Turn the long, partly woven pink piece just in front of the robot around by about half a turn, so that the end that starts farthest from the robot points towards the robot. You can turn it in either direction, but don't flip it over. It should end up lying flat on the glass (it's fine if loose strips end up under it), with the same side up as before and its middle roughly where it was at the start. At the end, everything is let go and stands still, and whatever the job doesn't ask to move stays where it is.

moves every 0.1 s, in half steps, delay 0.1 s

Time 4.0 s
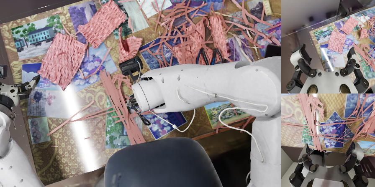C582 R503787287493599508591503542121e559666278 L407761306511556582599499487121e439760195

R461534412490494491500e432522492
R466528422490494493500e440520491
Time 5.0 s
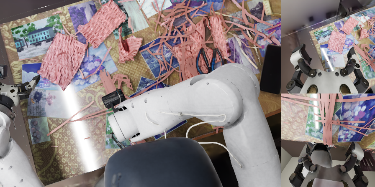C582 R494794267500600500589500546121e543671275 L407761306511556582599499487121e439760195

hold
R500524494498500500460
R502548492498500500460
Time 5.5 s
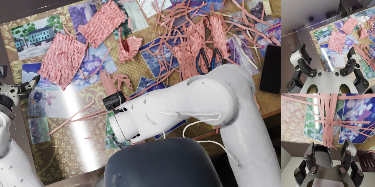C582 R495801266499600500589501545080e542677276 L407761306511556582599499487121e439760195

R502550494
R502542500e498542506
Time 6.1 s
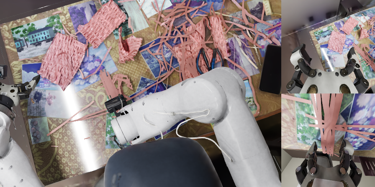C582 R495811265500600499590501545077e540686277 L407761306511556582599499487121e439760195

R500506502
R500504504
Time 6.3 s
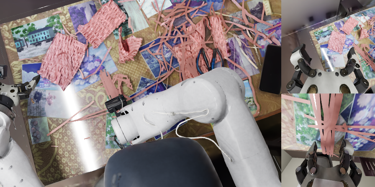C582 R495811264500600499590501545077e540686277 L407761306511556582599499487121e439760195

R500504504502500500460
R500502504502500500460
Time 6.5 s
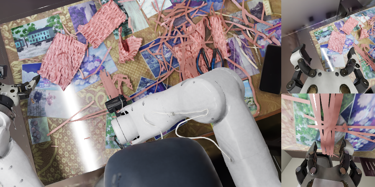C582 R495811265499600499589501545065e540686277 L407761306511556582599499487121e439760195

R502502502500500498460
R504504502500500498460
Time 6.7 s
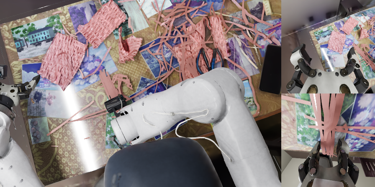C582 R494811265499600499590501545055e540686277 L407761306511556582599499487121e439760195

R504504502500500498460
R506504502500500500460
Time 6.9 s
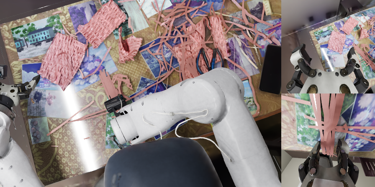C582 R494811265499600499590501545054e540686277 L407761306511556582599499487121e439760195

R506504502
R506504502
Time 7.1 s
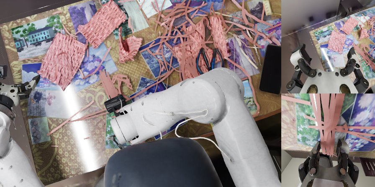C582 R494811265499600499590501545054e540686277 L407761306511556582599499487121e439760195

R506504502
R506504502
R504504502
R504504502
R506504502
R506504502
R504504502
R504504502
R506504502
R506504502
R504504502
R504496502
R506488502
R504472502
R498456504
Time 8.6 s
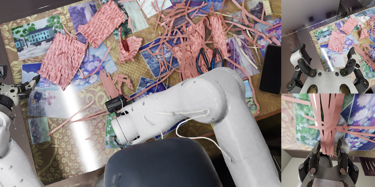C582 R495808264500600499589501545054e541684277 L407761306511556582599499487121e439760195

R496446504
R498442506
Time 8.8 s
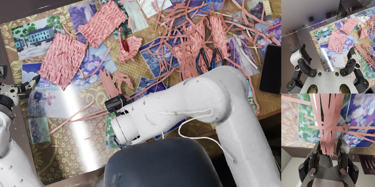C582 R495804264500600499589501545054e542681277 L407761306511556582599499487121e439760195

R498462506
R498484506
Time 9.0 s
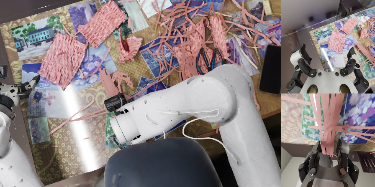C582 R495800265500600499589501545054e543678277 L407761306511556582599499487121e439760195

hold
hold
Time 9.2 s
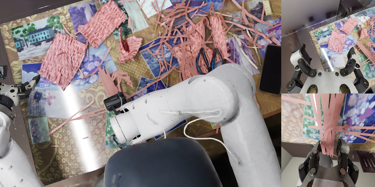C582 R495799265500600499589501545054e543676277 L407761306511556582599499487121e439760195

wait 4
R502482500500494500490
R506464500500490500490
R510464509502478500490
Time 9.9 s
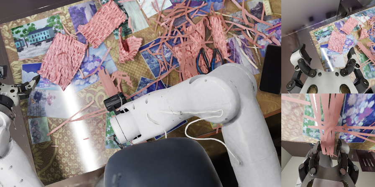C582 R496797265500600498588501548054e544674276 L407761306511556582599499487121e439760195

R515472511502468500490
R523484515502458500490
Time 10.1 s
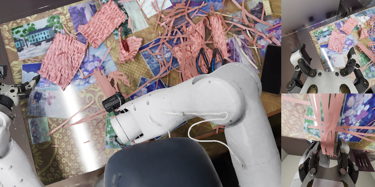C582 R497793265499600498582501557054e545670275 L407761306511556582599499487121e439760195

R529494518502450500490e512480497
R535498524502442498490e512484499
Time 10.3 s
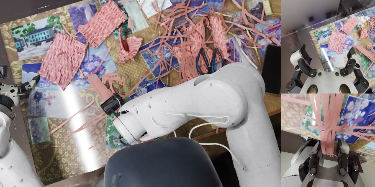C582 R499793267499600499569501572054e545667275 L407761306511556582599499487121e439760195

R533500526500440498490
R530500536502436498490
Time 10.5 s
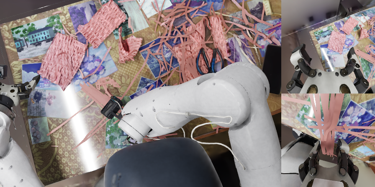C582 R502793269499600498552502586054e546666274 L407761306511556582599499487121e439760195

R528500540502434498490
R524500543502434498490e508492500
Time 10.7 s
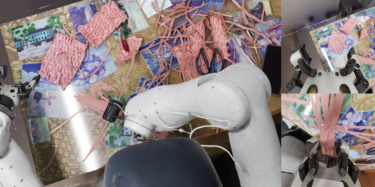C582 R504793272500600498529502596054e546664273 L407761306511556582599499487121e439760195

R519500549502432500490e514500505
R511502547500434502490
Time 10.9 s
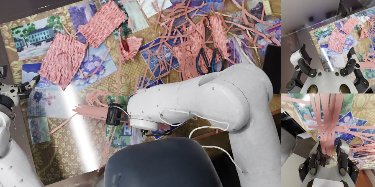C582 R506793277500600498497502600054e547663273 L407761306511556582599499487121e439760195

R507502548502436500490
R499500552504434500490
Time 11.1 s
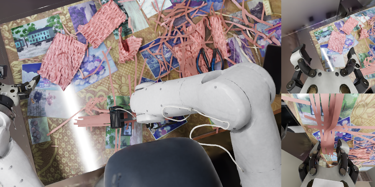C582 R507793282500600499473501596054e546663273 L407761306511556582599499487121e439760195

R493500550502432500490e506514508
R489500547502434498490e511520515
